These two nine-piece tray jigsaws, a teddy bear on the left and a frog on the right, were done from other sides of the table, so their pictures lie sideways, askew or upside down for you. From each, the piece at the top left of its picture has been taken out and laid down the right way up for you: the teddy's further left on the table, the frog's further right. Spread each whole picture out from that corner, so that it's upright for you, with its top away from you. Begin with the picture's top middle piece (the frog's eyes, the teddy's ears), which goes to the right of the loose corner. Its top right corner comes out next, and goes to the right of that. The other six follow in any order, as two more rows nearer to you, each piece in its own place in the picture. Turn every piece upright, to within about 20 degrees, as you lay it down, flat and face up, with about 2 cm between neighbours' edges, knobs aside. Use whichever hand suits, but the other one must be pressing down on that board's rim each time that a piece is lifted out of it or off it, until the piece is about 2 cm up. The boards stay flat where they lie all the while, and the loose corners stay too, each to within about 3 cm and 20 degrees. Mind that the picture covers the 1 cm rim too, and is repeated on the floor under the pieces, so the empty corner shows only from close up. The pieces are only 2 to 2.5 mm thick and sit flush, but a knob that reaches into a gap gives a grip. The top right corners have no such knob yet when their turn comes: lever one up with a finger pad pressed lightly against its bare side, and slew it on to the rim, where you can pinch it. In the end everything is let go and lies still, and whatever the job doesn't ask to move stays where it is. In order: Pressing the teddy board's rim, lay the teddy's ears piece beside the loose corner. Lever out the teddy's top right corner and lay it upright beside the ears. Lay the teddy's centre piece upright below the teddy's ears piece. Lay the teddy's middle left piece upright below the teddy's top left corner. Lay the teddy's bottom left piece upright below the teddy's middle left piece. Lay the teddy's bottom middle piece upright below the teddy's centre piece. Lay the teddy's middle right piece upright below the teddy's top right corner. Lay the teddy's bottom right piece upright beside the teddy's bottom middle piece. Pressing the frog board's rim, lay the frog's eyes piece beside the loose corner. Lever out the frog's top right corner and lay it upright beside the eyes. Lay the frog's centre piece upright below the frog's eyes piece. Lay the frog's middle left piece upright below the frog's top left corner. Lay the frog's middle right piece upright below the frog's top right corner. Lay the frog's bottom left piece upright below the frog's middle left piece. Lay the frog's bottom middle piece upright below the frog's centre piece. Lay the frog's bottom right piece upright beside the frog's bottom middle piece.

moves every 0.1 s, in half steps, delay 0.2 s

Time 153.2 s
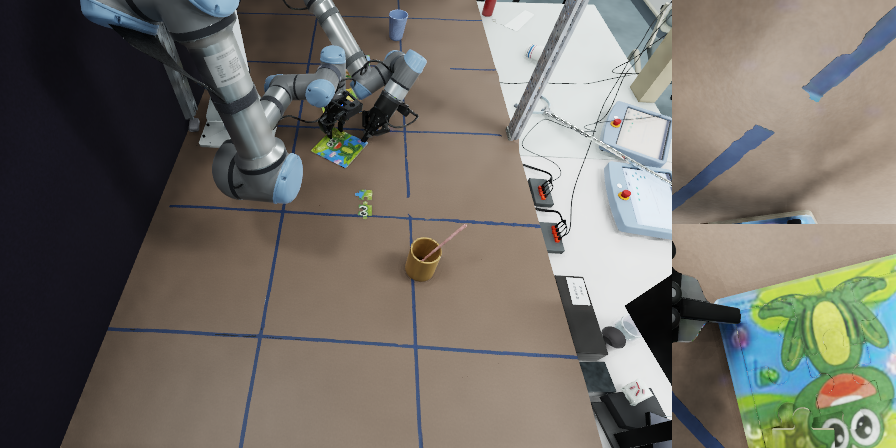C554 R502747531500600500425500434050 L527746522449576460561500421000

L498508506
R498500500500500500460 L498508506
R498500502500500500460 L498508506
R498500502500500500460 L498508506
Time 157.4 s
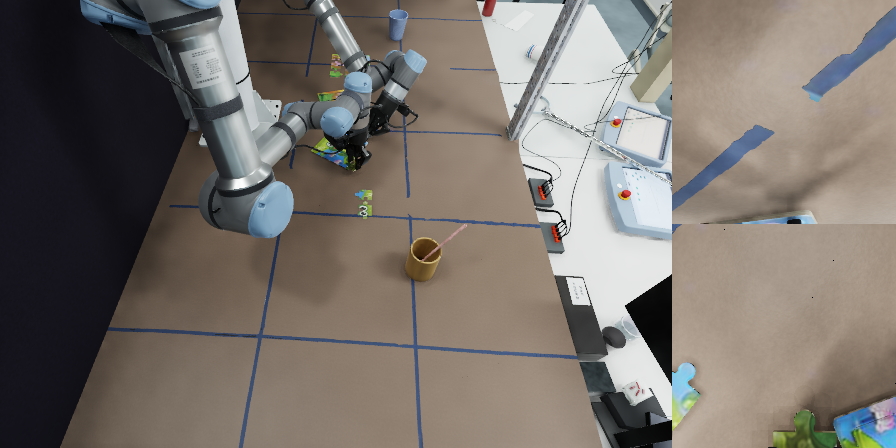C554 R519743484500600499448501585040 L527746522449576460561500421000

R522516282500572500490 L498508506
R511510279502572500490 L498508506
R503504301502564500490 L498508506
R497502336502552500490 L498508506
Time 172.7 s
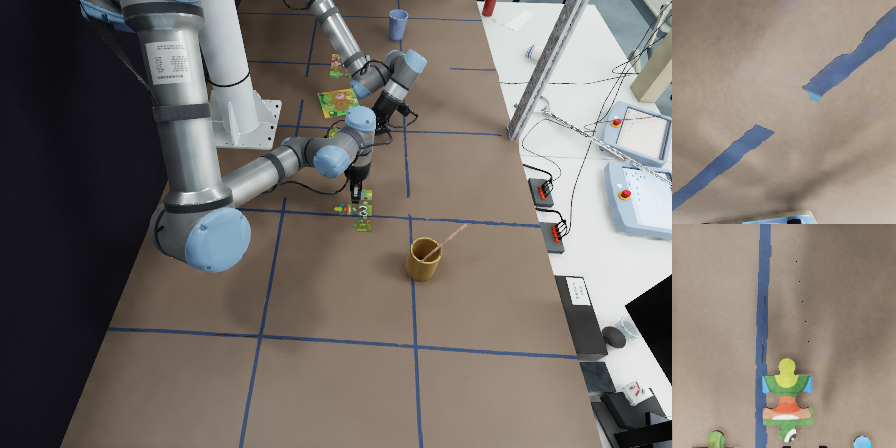C554 R517739449500600500506500600021 L527746522449576460561500421000

L498508506
R501504508500496500500 L498508506
R500510536500482500500 L498508506
R499520576500464500500 L498508506
R494530625498440500500 L498508506
R487536671498420500500 L498508506
R476536710498402500500 L498508506
R462534739498392500500 L498508506
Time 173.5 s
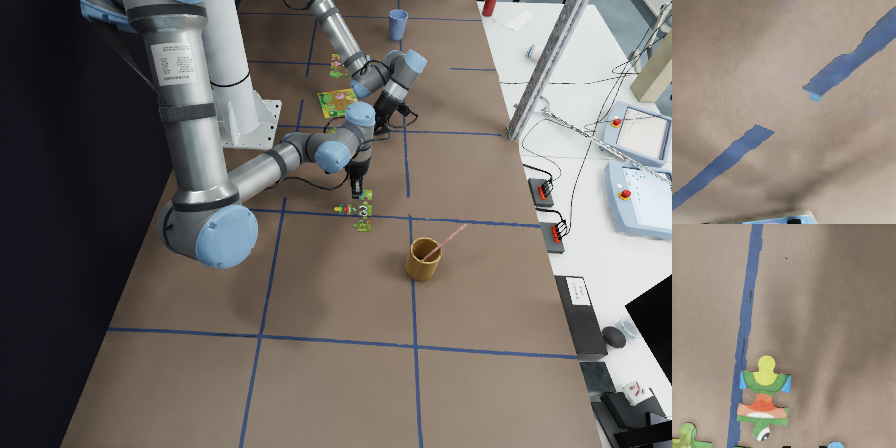C554 R517740457500600500493500600021 L527746522449576460561500421000

R449530754500386500500 L498508506
R455520697500412502500 L498508506
R449514692500414502500 L498508506
R445508676500422502500 L498508506
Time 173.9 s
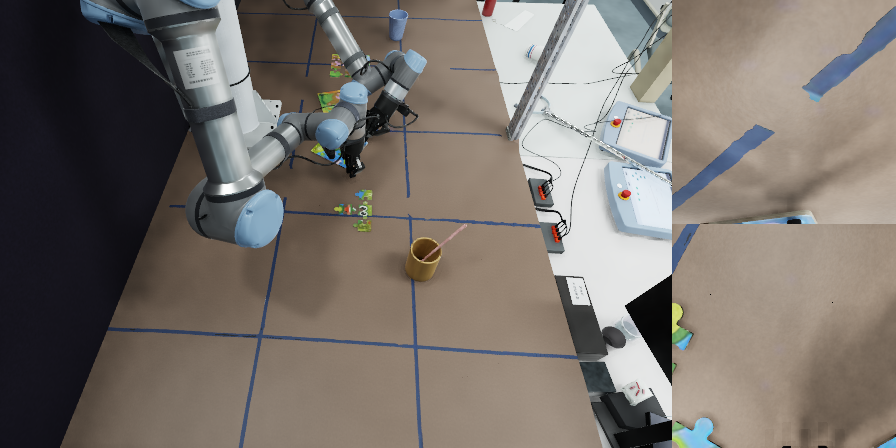C554 R514744483500600500452500588021 L527746522449576460561500421000

R445504662500428500500 L498508506
R453502633500442500500 L498508506
R464502591500460500500 L498508506
R478502556500476500500 L498508506
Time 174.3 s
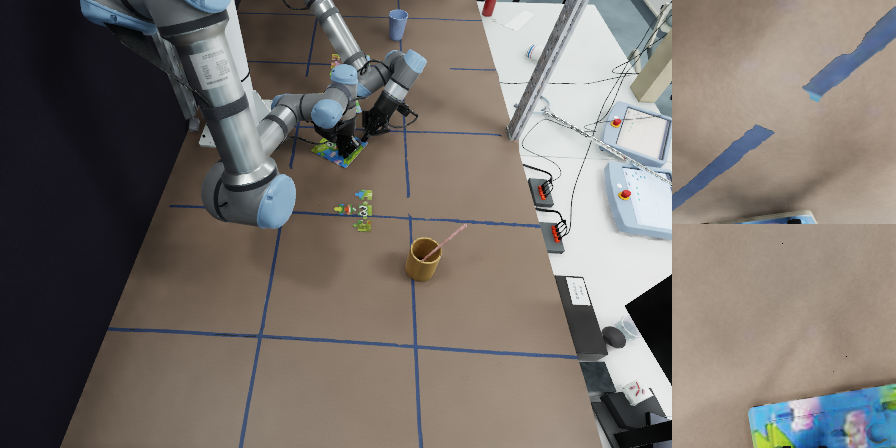C554 R508746505500600500426500567021 L527746522449576460561500421000

R486502529500488500500 L498508506
R493502514500494500500 L498508506
R496502506 L498508506
R498502502 L498508506
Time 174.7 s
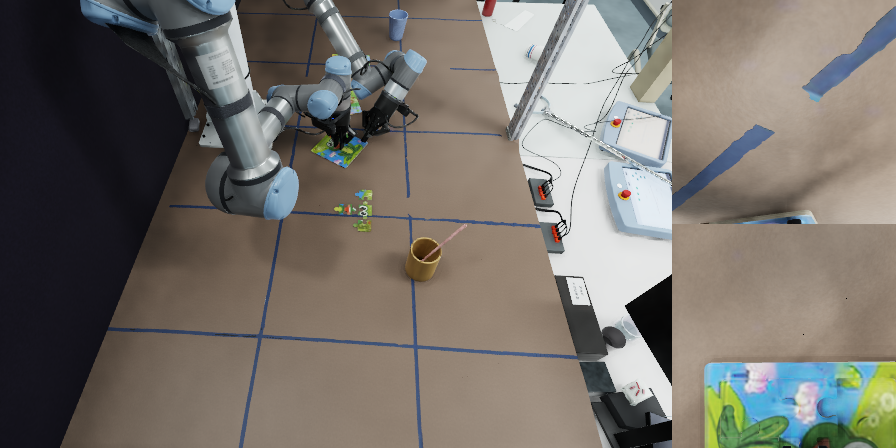C554 R505745514500600500418500557021 L527746522449576460561500421000

L498508506
L498508506
L498508506
L498508506
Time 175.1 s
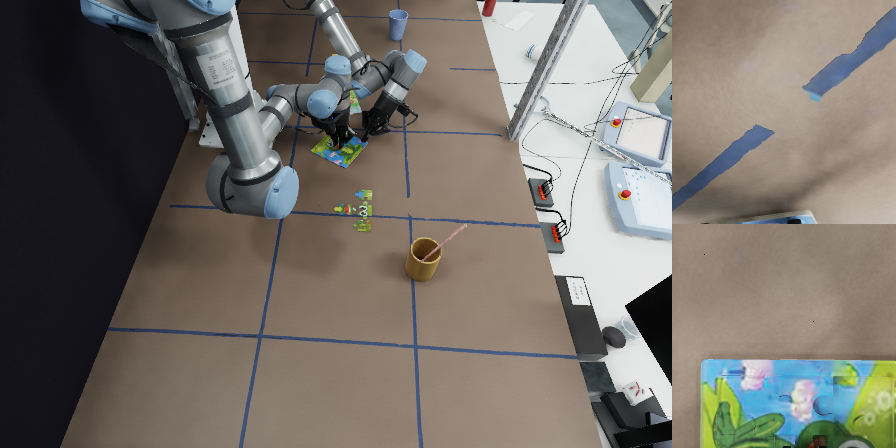C554 R505746514500600500417500556021 L527746522449576460561500421000

R500506498 L498508506
R498512498 L498508506
R498514498 L498508506
R498514498 L498508506
R500510498 L498508506
R500506498 L498508506
L498508506
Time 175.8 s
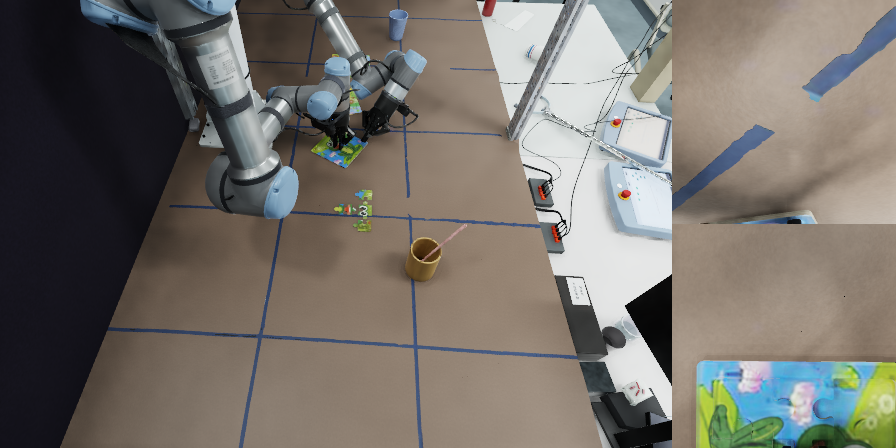C554 R504747514500600500417500556021 L527746522449576460561500421000

L498508506
R500502500500500500479 L498508506
R502500500500500500479 L498508506
R502500500500500500479 L498508506
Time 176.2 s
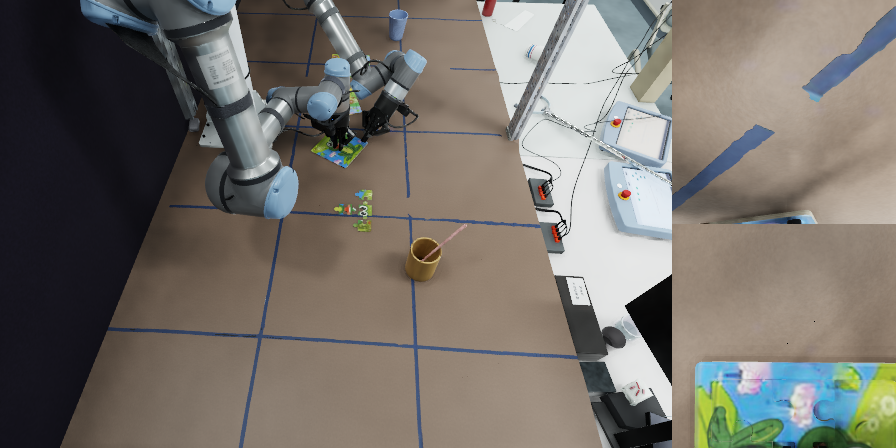C554 R504748514500600500417500556021 L527746522449576460561500421000

L498508506
R502500502500500500487 L498508506
R500500502500500500488 L498508506
R502494502500500500488 L498508506
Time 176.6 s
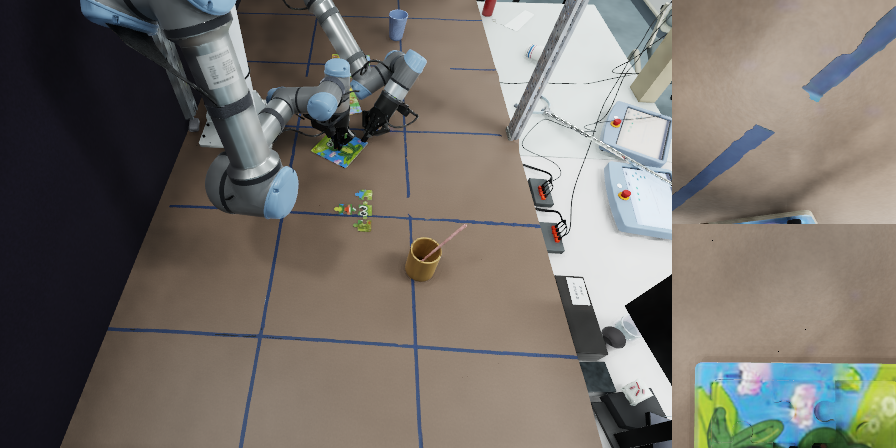C554 R504748514500600500417500556012 L527746522449576460561500421000

R500490500500500500488 L498508506
R500464500 L498508506
R500438500 L498508506
R502440500500456500490 L498508506
R502454500500412500490 L498508506
R502470500500370500490 L498508506
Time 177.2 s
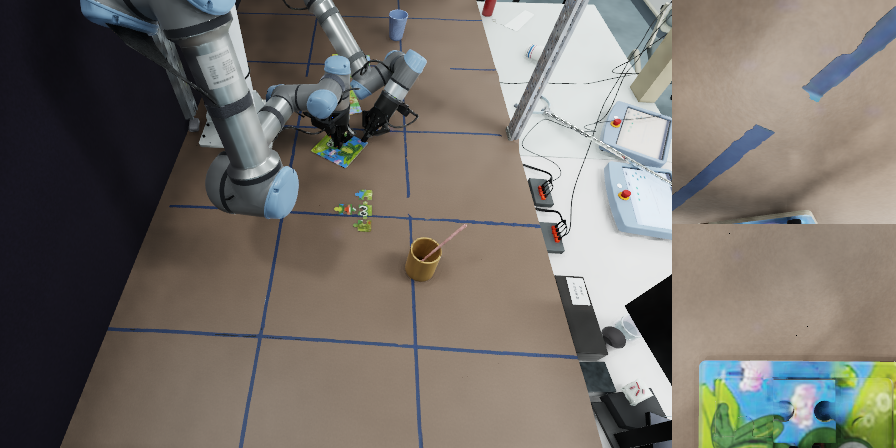C554 R504745514500600500417500556012 L527746522449576460561500421000

R500484500500342500490 L498508506
R502492500500328500490 L498508506
R502494500500320500490 L498508506
R502496500500316500490 L498508506
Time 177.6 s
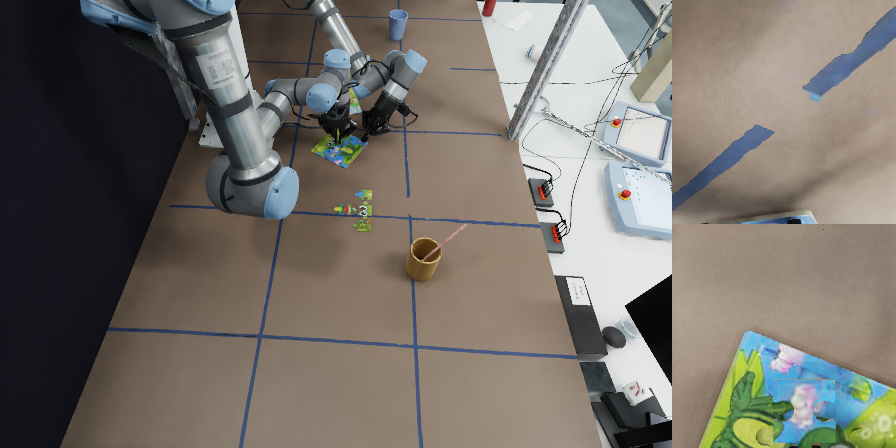C554 R504741514500600500401500513012 L527746522449576460561500421000

R502496500500312500490 L498508506
R502496500500310500490 L498508506
R502496500502306500490 L498508506
R500498500502302500490 L498508506
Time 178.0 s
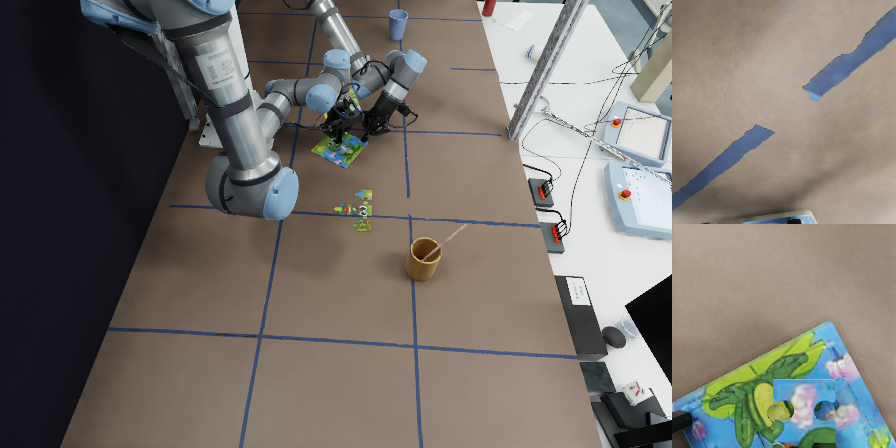C554 R504740515499600500416499446012 L527746522449576460561500421000

R500498500502298500490 L498508506
R500498500500294500490 L498508506
R502498500500290500490 L498508506
R502500498500286500490 L498508506
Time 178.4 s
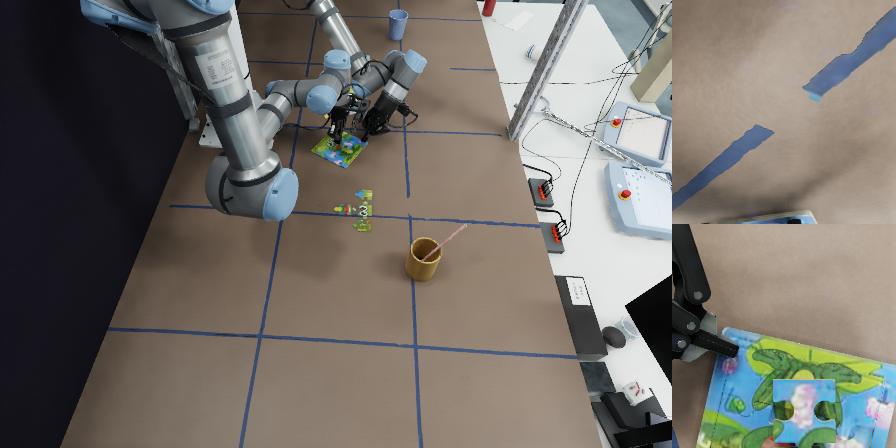C554 R504740515500600500471500404012 L527746522449576460561500421000

R502500498500282500490 L498508506
R502498500500322500490 L498508506
R502498502500364500490 L498508506
R502498502500404500490 L498508506
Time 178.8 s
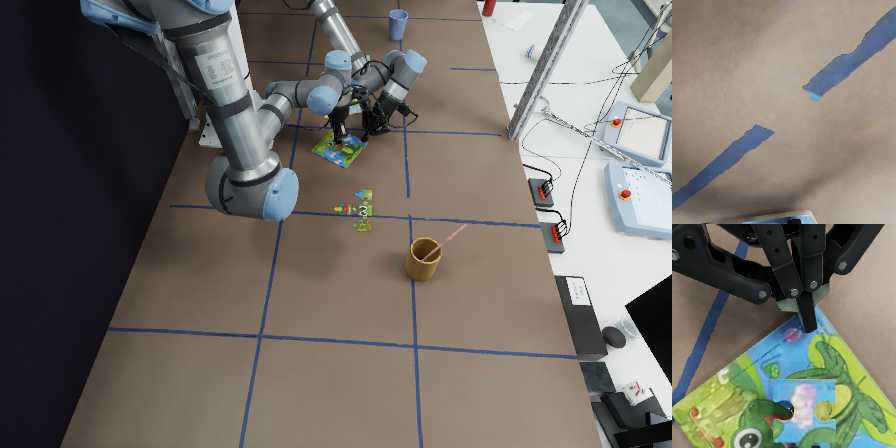C554 R504740514500600499540500408012 L527746522449576460561500421000

R502498502500442500490 L498508506
R502498500500470500490 L498508506
R502498500500486500490 L498508506
R502498500500494500490 L498508506
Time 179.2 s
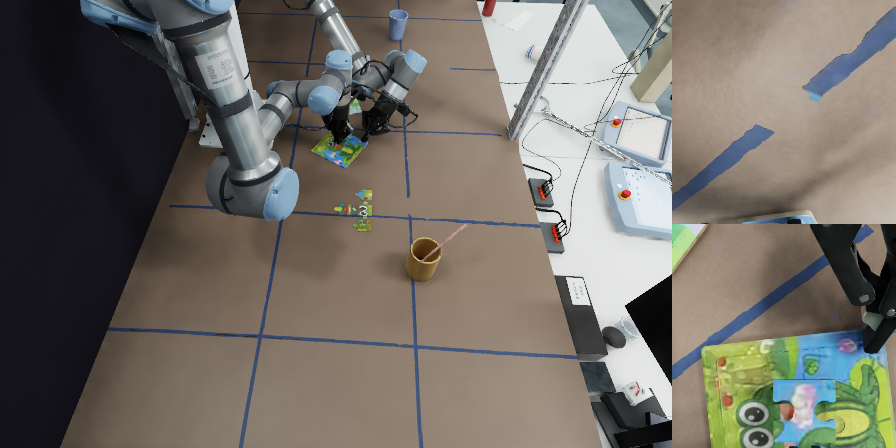C554 R504740514500600499577500436012 L527746522449576460561500421000

L498508506
L498508506
R501502490500502500490 L498508506
R508508465500494500490 L498508506
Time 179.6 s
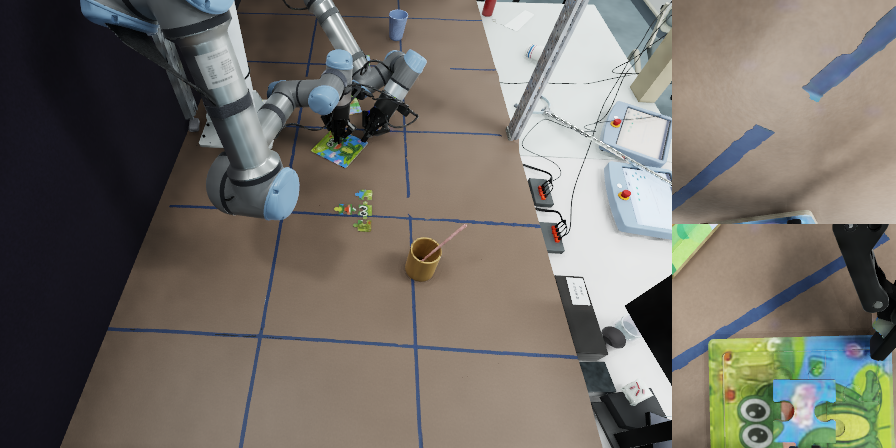C554 R504740514500600499581500441012 L527746522449576460561500421000

R515518425500484500490 L498508506
R524526380500468500490 L498508506
R529530338500456500490 L498508506
R531530304500446500490 L498508506
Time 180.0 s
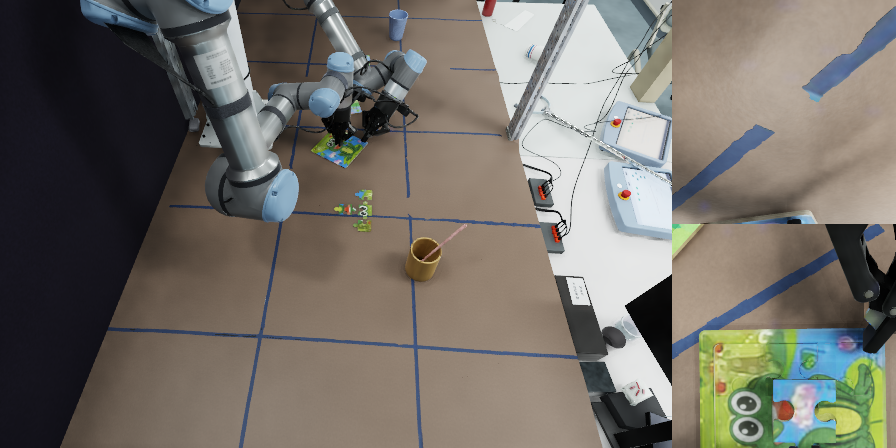C554 R505741510500600499582500443012 L527746522449576460561500421000

R528526280500440500490 L498508506
R523520268500436500490 L498508506
R515514271502438500490 L498508506
R506508287502442500490 L498508506
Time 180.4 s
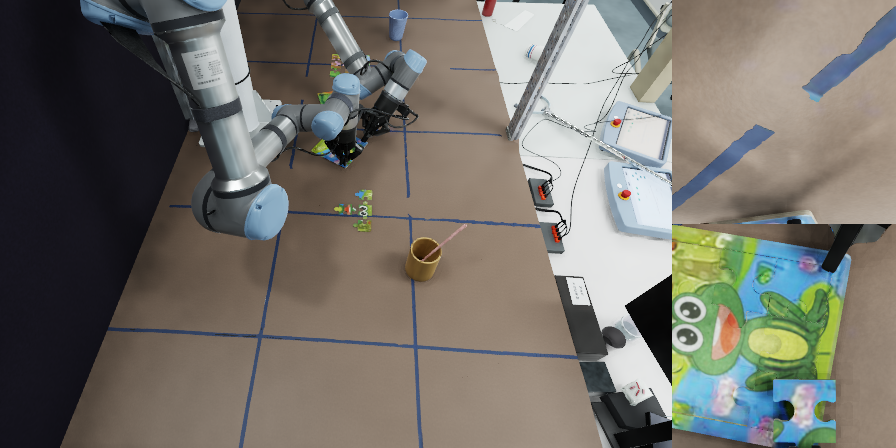C554 R509745488500600499592500462012 L527746522449576460561500421000

R500502320502450500490 L498508506
R495498364502464500490 L498508506
R496496412502476500490 L498508506
R497496450500486500490 L498508506
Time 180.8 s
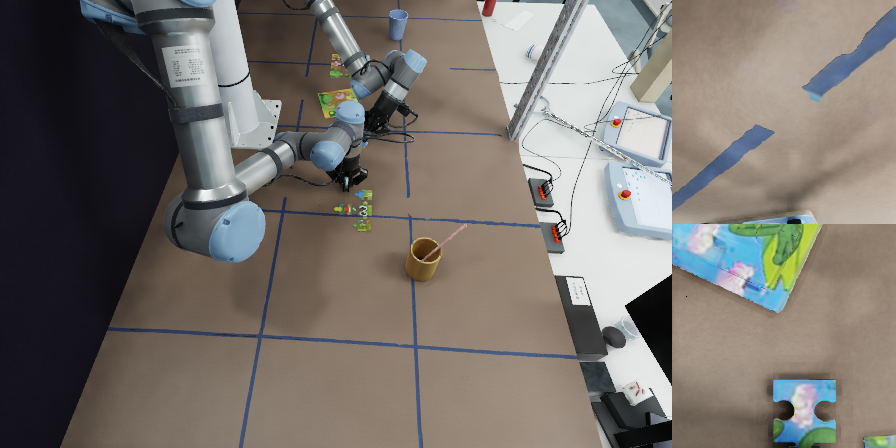C554 R510746463500600499599500486012 L527746522449576460561500421000

R498498474500494500490 L498508506
R497498488 L498508506
R498500494 L498508506
L498508506
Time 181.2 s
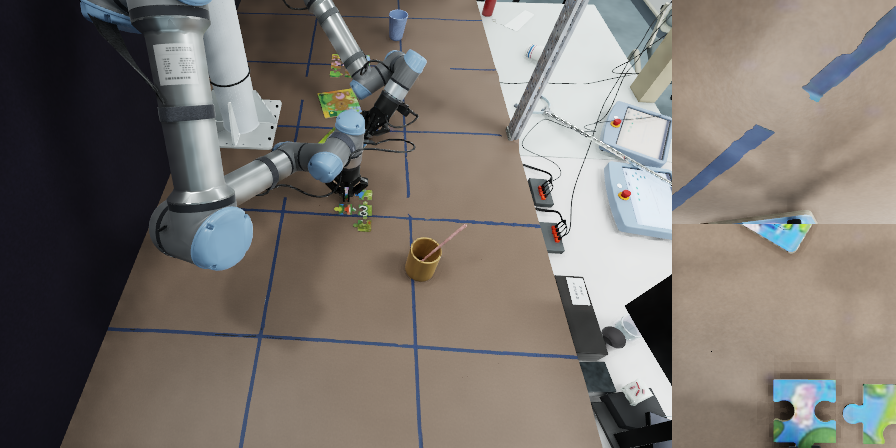C554 R510746455500600499600500494012 L527746522449576460561500421000

L498508506
L498508506
L498508506
L498508506
R500502502 L498508506
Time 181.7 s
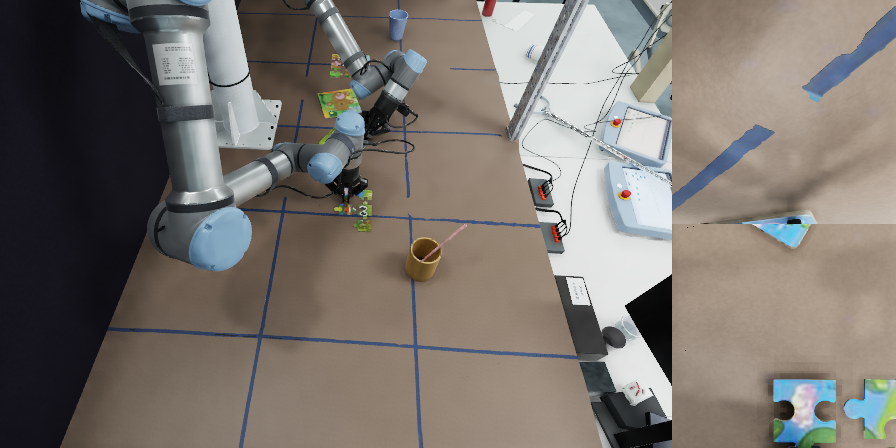C554 R510746454500600500600500494012 L527746522449576460561500421000

R500506502 L498508506
R500508502 L498508506
R500510502 L498508506
R500508500500500500514 L498508506
R500506500500500500509 L498508506
R500502500500500500509 L498508506
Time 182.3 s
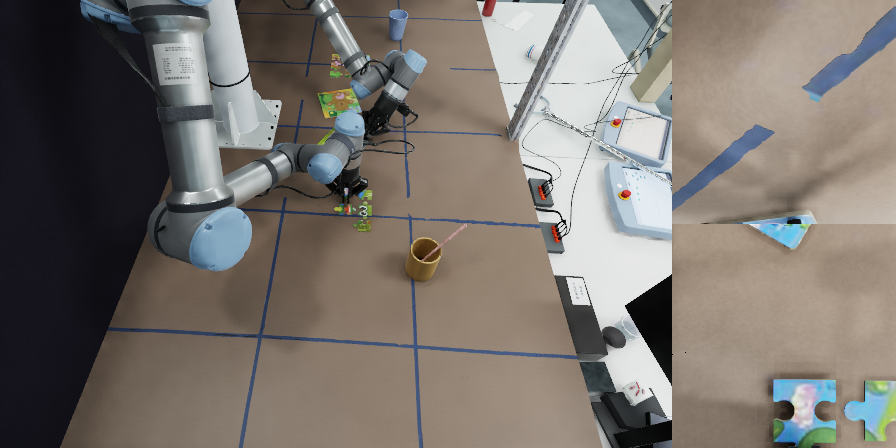C554 R510746454500600500600500493012 L527746522449576460561500421000

R500500500500500500509 L498508506
R500480500500500500509 L498508506
R500462500 L498508506
R499452510 L498508506
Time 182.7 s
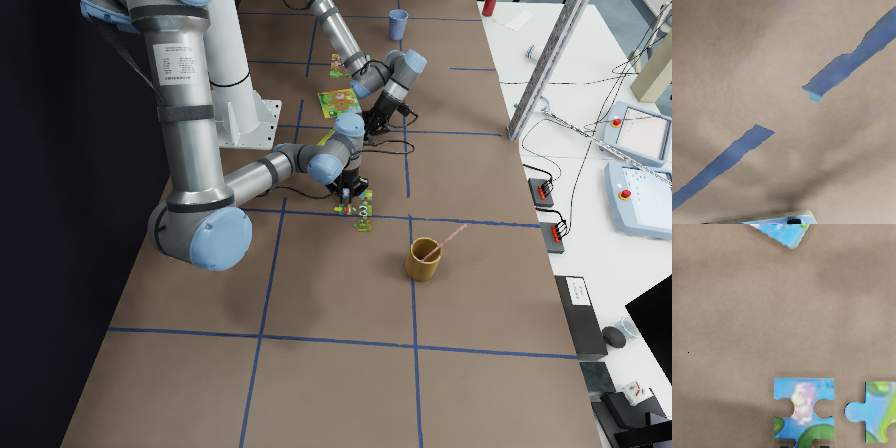C554 R510747454500600500600500493022 L527746522449576460561500421000

R499446520 L498508506
R499458518 L498508506
R501470516 L498508506
R501480510 L498508506
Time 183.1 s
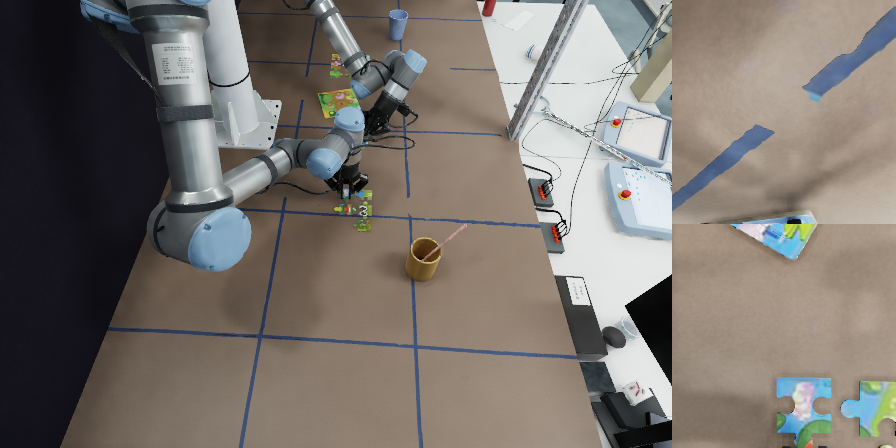C554 R510742455500600500600500493021 L527746522449576460561500421000

R500488506 L498508506
R500492502 L498508506
R500494502 L498508506
R502496500 L498508506
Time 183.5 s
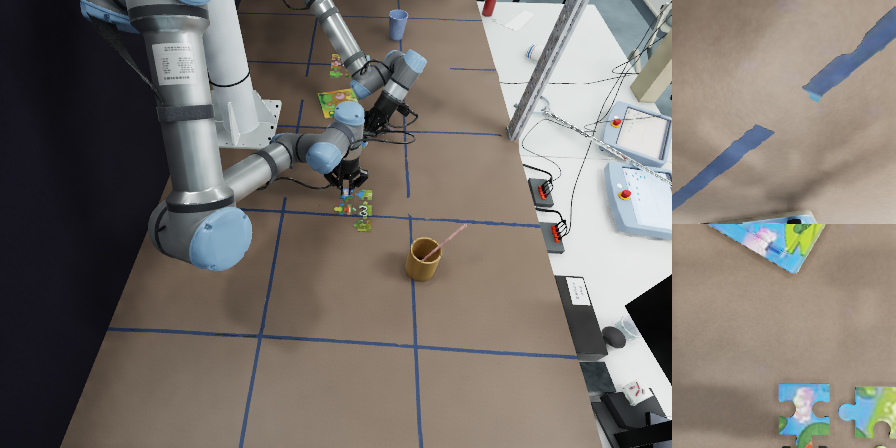C554 R510740457500600500600500493021 L527746522449576460561500421000

L498508506
L498508506
L498508506
L498508506
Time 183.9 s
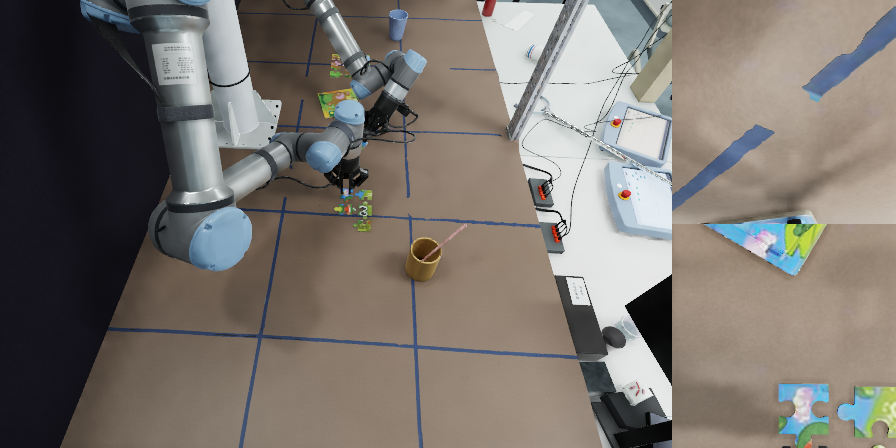C554 R510739457500600500600500493021 L527746522449576460561500421000

L498508506
R501504508 L498508506
R502510534500508500500 L498508506
R507520570500518500500 L498508506
R508530614498530500500 L498508506
R506536656498542500500 L498508506
R501538692498550500500 L498508506
R494534719498556500500 L498508506
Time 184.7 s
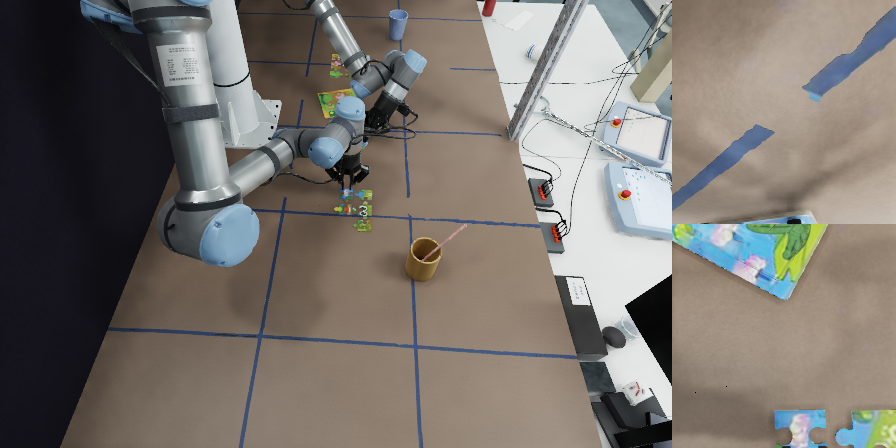C554 R511740464500600500599500487021 L527746522449576460561500421000

R485530733500560500500 L498508506
R477522736500558500500 L498508506
R471514722500554500500 L498508506
R469506692500546500500 L498508506
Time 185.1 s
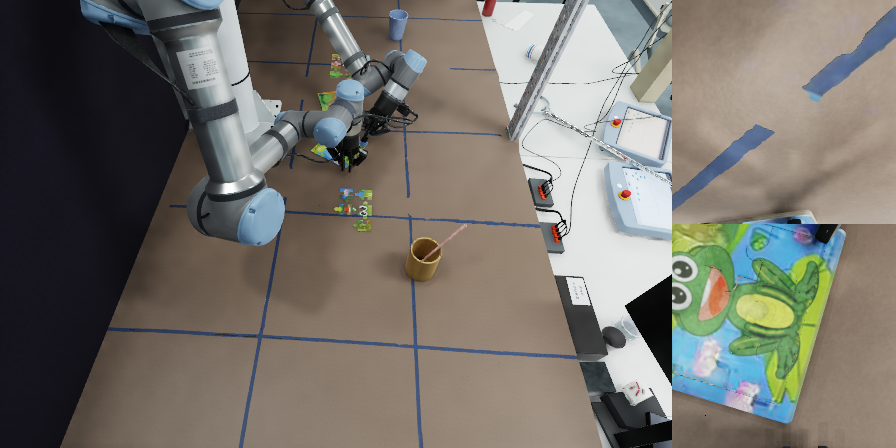C554 R511745489500600499594500466021 L527746522449576460561500421000

R472502646500536500500 L498508506
R480500596500524500500 L498508506
R486502555500514500500 L498508506
R492502529500508500500 L498508506
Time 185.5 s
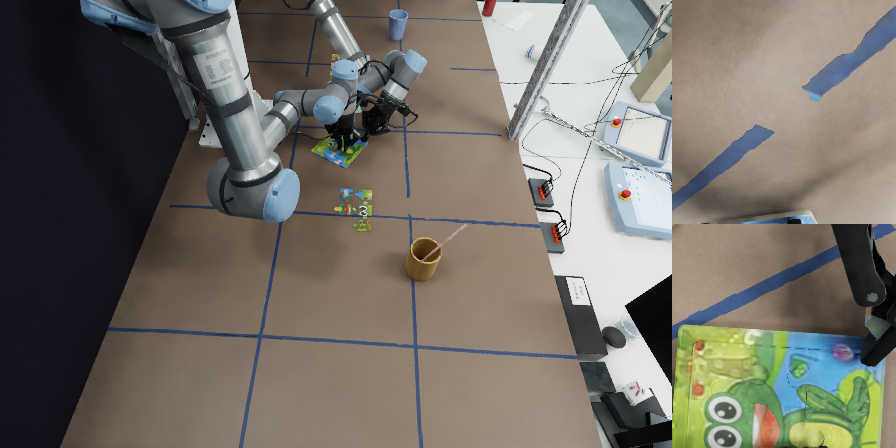C554 R508746512500600499585500448021 L527746522449576460561500421000

R495502514 L498508506
R496502506 L498508506
R496502502 L498508506
L498508506
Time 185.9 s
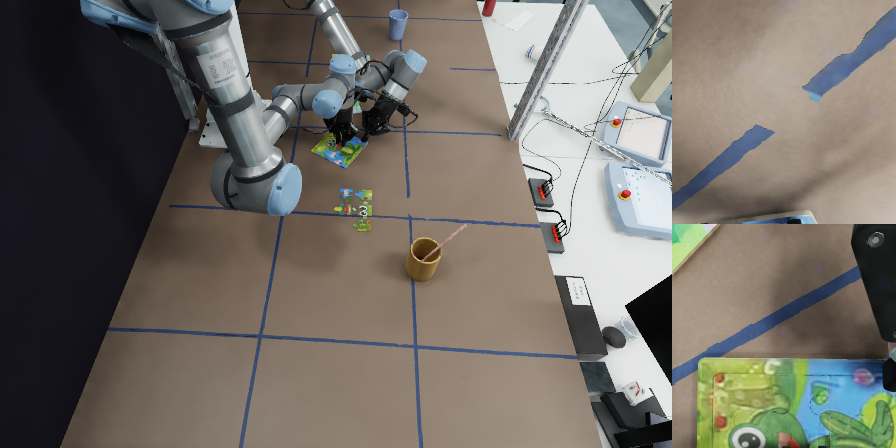C554 R507745517500600500583500444021 L527746522449576460561500421000

L498508506
L498508506
L498508506
L498508506
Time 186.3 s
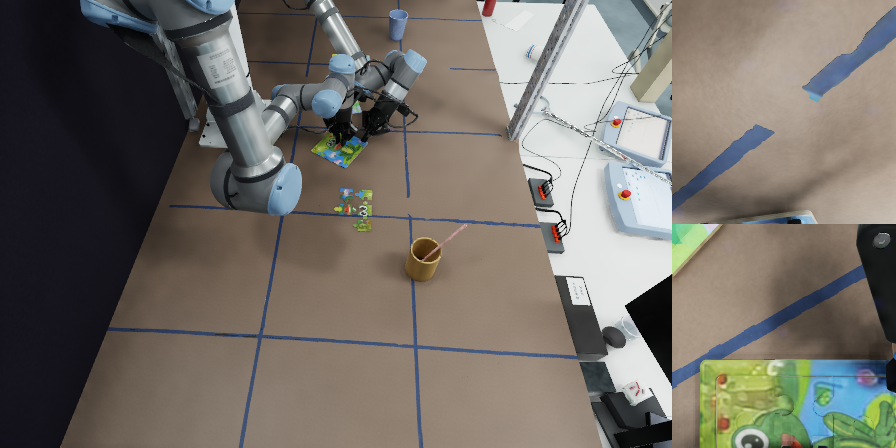C554 R506746518500600500582500443021 L527746522449576460561500421000

L498508506
R502506500 L498508506
R502512502 L498508506
R502514502 L498508506
R502514504 L498508506
R502508504 L498508506
R500504504 L498508506
L498508506
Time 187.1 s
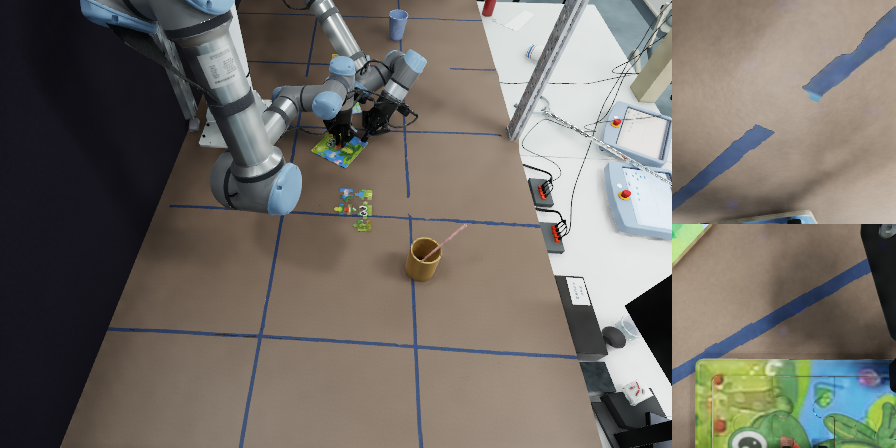C554 R506747517500600499582499443021 L527746522449576460561500421000

L498508506
R500500502502500500479 L498508506
R500500500502500500479 L498508506
R500500500500500500479 L498508506
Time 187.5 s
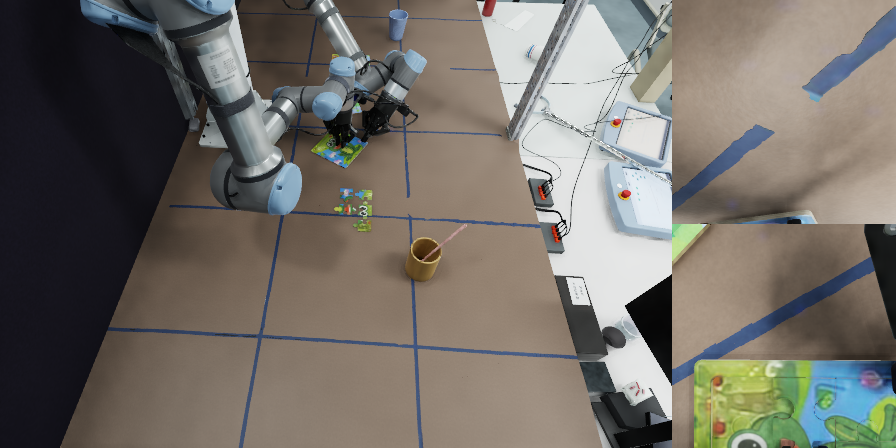C554 R506748518500600499582500443021 L527746522449576460561500421000

L498508506
R500500498500500500486 L498508506
R500500498500500500489 L498508506
R500496498500500500489 L498508506
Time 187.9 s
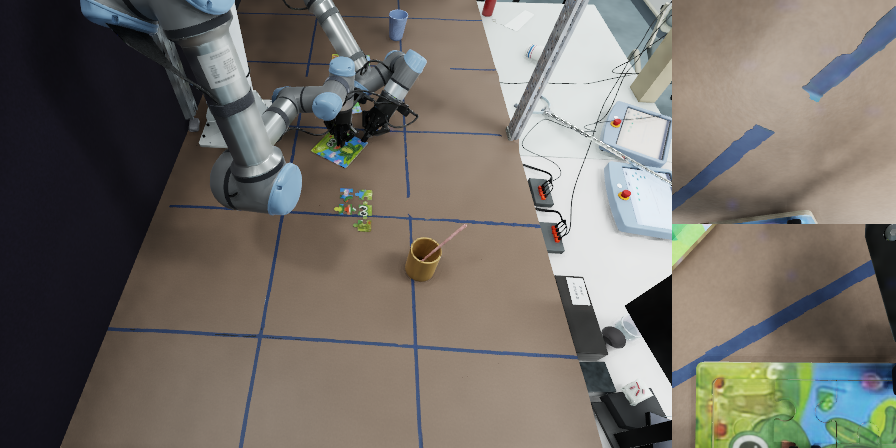C554 R506748518500600500583500444012 L527746522449576460561500421000

R500490498500500500489 L498508506
R500464498 L498508506
R500438498 L498508506
R501424484 L498508506
R502418468 L498508506
R502438468500538500490 L498508506
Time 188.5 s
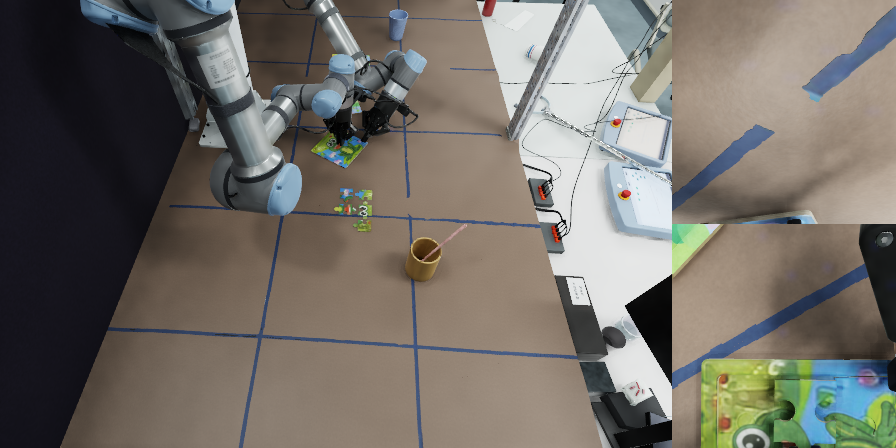C554 R506745518500600500582500443012 L527746522449576460561500421000

R502456474500576500490 L498508506
R503474484500610500490 L498508506
R501486492500634500490 L498508506
R502492496500646500490 L498508506
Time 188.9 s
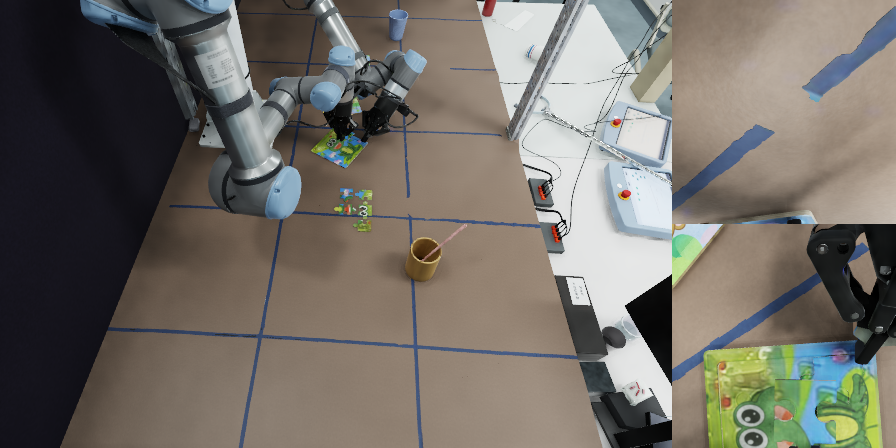C554 R506737514500600500575500433012 L527746522449576460561500421000

R502496498500654500490 L498508506
R502496500500656500490 L498508506
R502498500500658500490 L498508506
R500498500500658500490 L498508506
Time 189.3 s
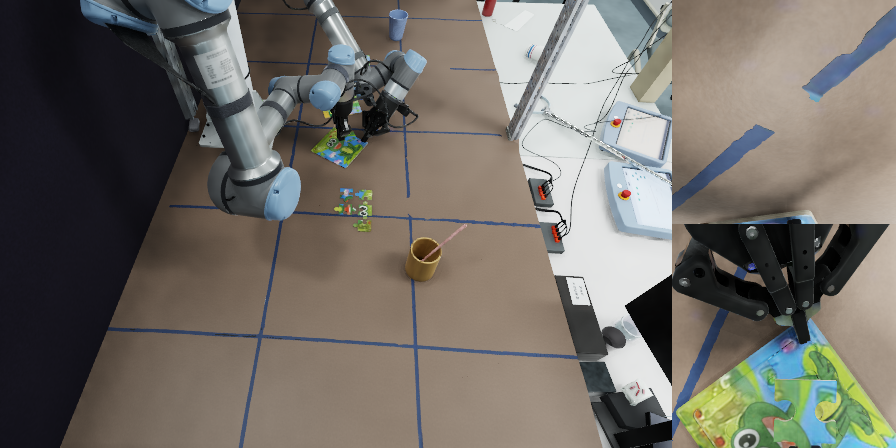C554 R506736514500600499525500403012 L527746522449576460561500421000

R500498500500658500490 L498508506
R500498500500620500490 L498508506
R500498502500582500490 L498508506
R500498502500546500490 L498508506
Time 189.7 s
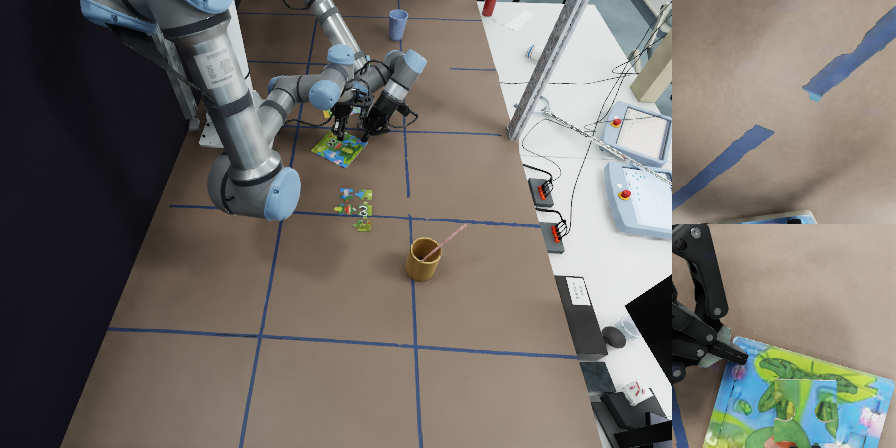C554 R507736514499600500461499408012 L527746522449576460561500421000

R500498502500522498490 L498508506
R500498502500510498490 L498508506
L498508506
L498508506
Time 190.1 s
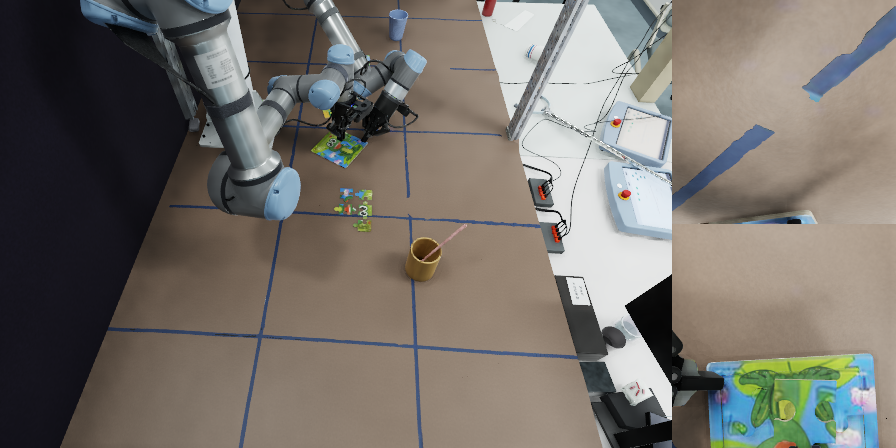C554 R507736514499600499438499422012 L527746522449576460561500421000

L498508506
L498508506
R503504490500502500490 L498508506
R509514457500514502490 L498508506
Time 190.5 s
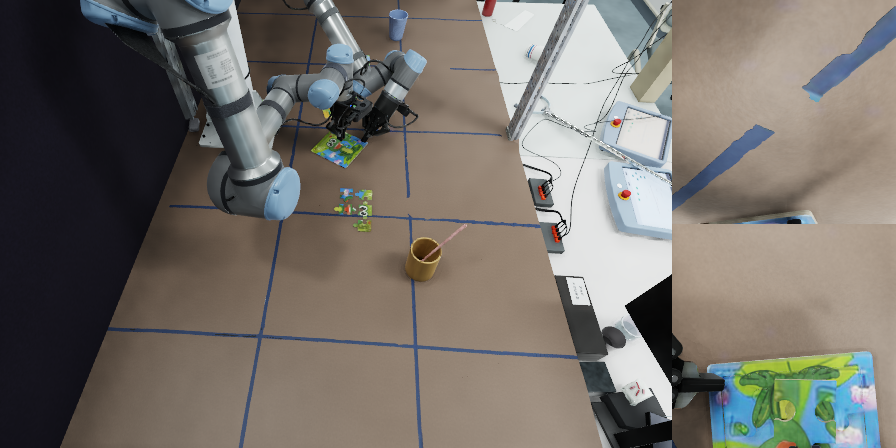C554 R507736514500600499436500423012 L527746522449576460561500421000

R518528411500532502490 L498508506
R528540354500554500490 L498508506
R533550299500574500490 L498508506
R530552255500590500490 L498508506
R523540298500572500490 L498508506
